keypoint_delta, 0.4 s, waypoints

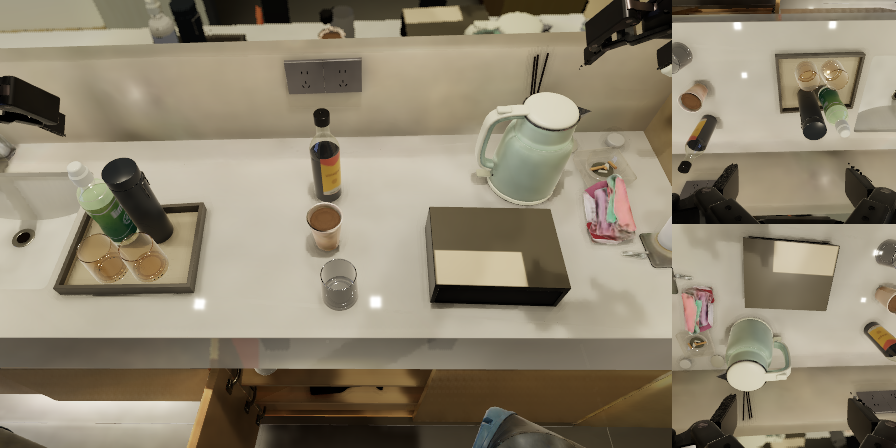R 332 355 479, -8 89 45, -100 -8 -2, 88. L -363 339 377, 0 87 49, -100 -2 3, 87. Camera 864, -3 82 57, 100 4 0

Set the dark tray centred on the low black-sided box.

R352591640477515485480496481 L500500500496500500504500500
